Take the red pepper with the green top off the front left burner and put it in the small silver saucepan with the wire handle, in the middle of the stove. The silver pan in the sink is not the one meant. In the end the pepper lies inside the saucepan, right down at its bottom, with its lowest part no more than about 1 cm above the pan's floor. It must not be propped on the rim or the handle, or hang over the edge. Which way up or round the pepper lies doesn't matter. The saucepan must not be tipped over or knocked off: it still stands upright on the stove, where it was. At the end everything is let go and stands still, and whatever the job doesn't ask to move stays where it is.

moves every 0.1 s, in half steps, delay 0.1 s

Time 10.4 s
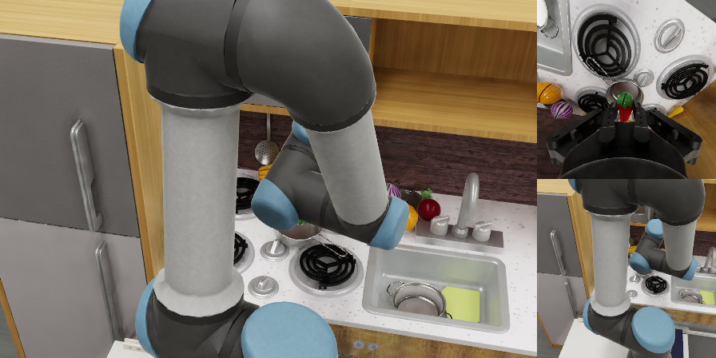C537 R514713503494591541401500485028

R501502496
hold
hold
hold
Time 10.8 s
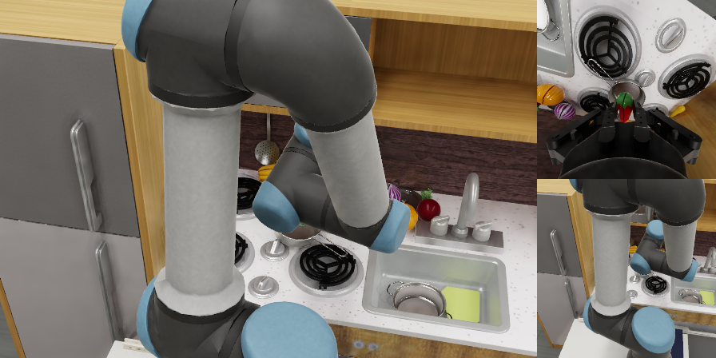C537 R515713502494591542401500487028

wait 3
R497512501
R497524503
R496534505
R496542505
R496548505
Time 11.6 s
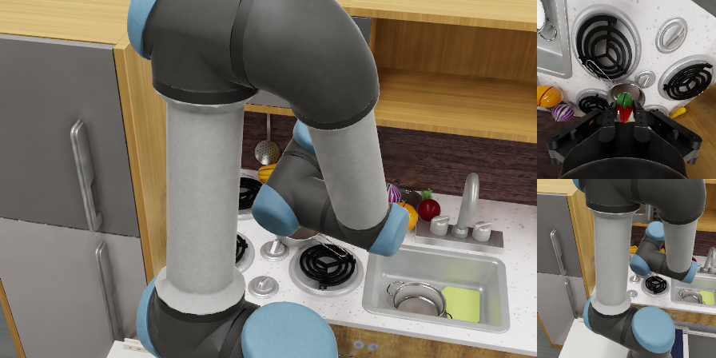C537 R515715502494590542401500486028

R496548505
R497544503
R497540503
R497534503
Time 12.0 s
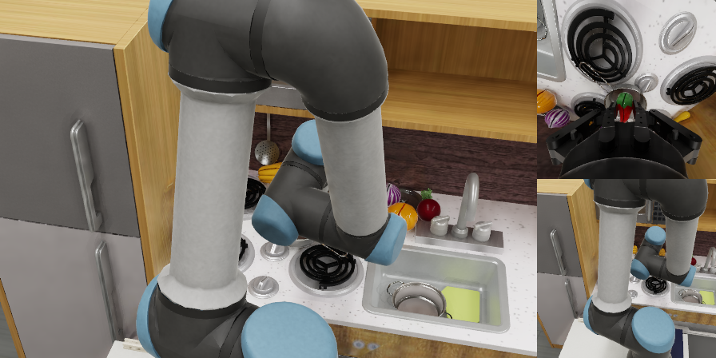C537 R514720503494590542401500486028

R497528501
R497520501500500500514
R498514499500500500511
R498510499500500500511
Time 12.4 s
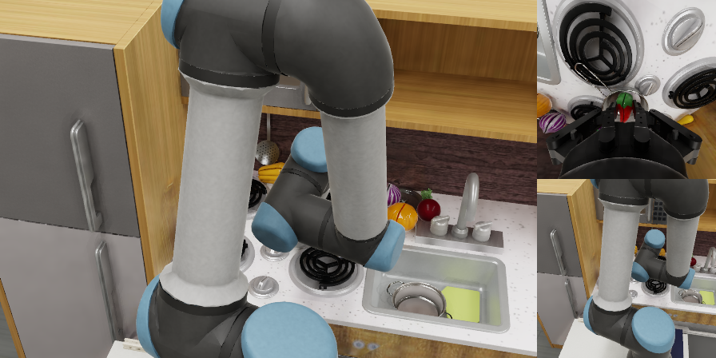C537 R514724503494590542401500486028

R500506500498500499511
R500504500498500499511
R500504500
hold
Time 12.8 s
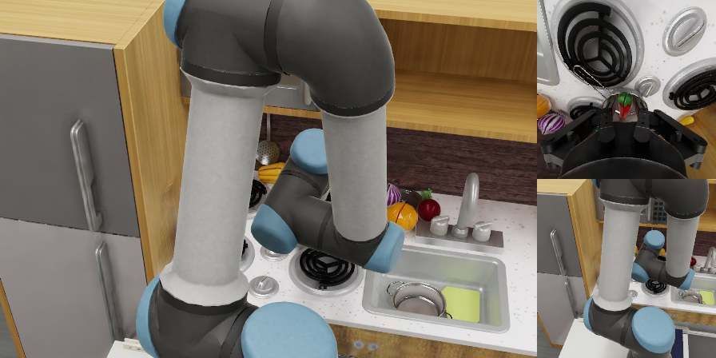C537 R514724503495590542401500486039

hold
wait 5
R501488496
R501476492
R501470492
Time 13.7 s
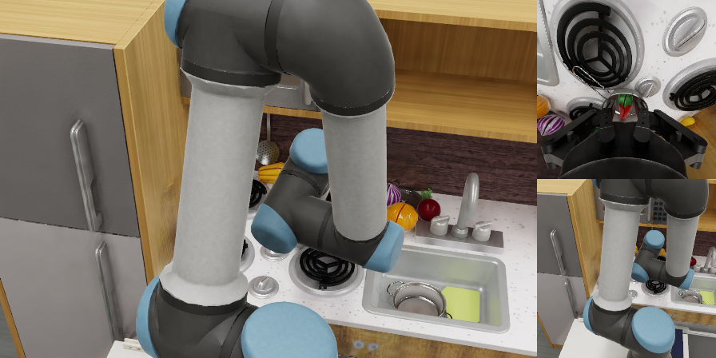C537 R514724503495591542401500486039

R502462490
R502458488
R503454486
R504452484502500501529
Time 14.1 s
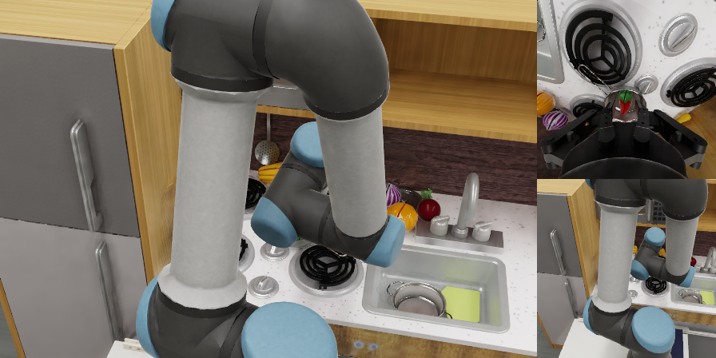C537 R514720502495591542401500486039

R503452482502500501529
R503456482502500501529
R502458477500500500540
R501458475500500500538
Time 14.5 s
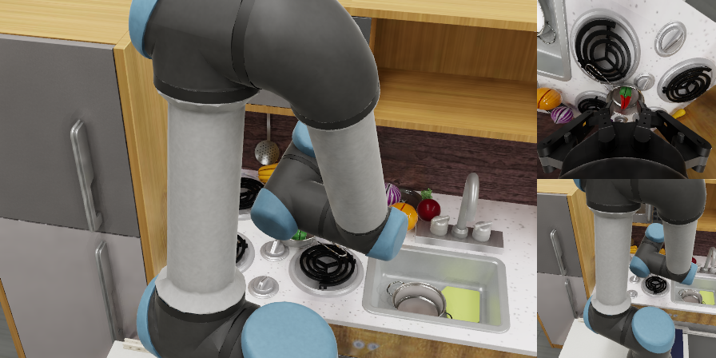C537 R515715501494591542401500486054

R499464476500500500523
R499474480500500500517
R499484487500500500512
R499490491
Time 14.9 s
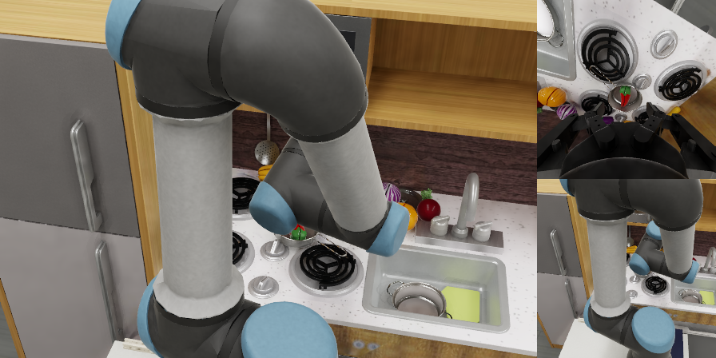C537 R515711498494591542401500486083

R500494494
R501496496
hold
hold
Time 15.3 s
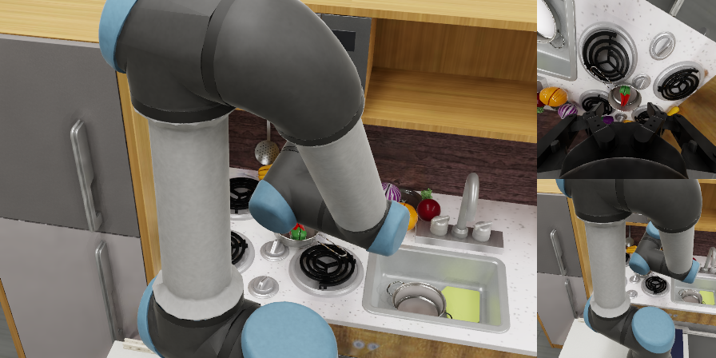C537 R515710498494591542401500486085

hold
hold
hold
hold
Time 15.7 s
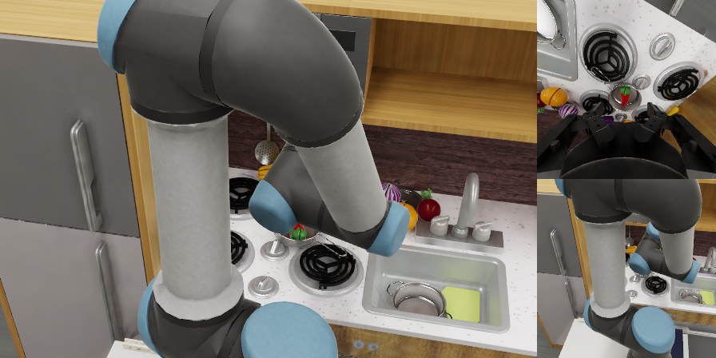C537 R515710497494591542401500486085

hold
hold
hold
hold
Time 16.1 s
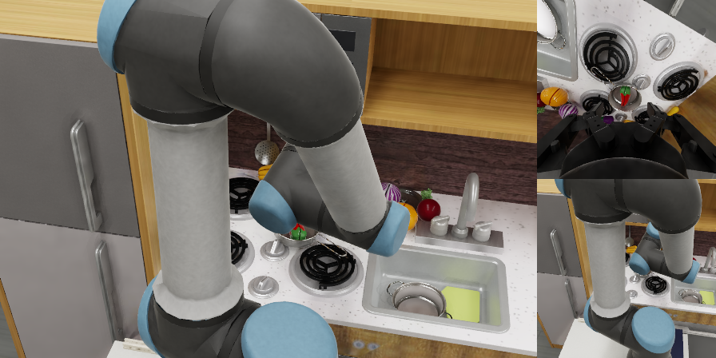C537 R515710497494591542401500486085

hold
hold
hold
hold
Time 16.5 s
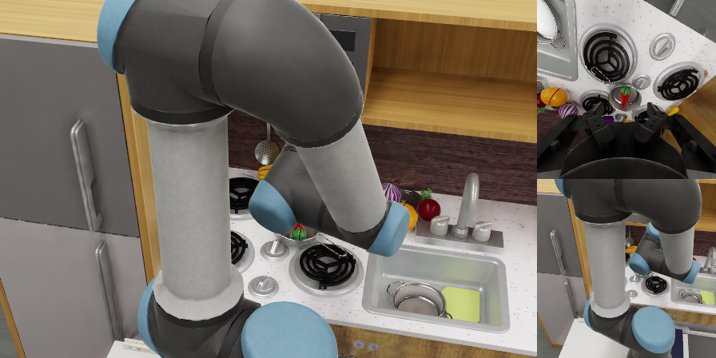C537 R515710497494591542401500486085

hold
hold
hold
hold
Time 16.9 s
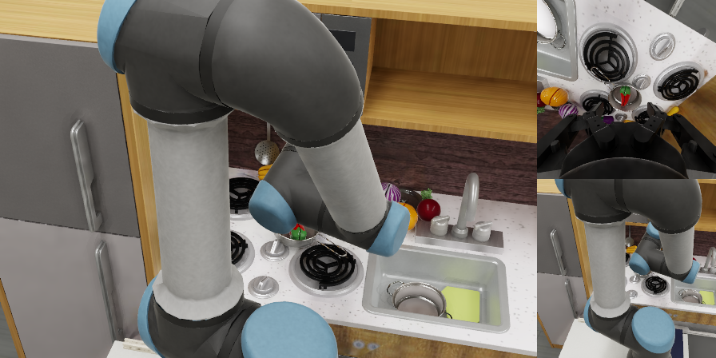C537 R515710497494591542401500486085

done
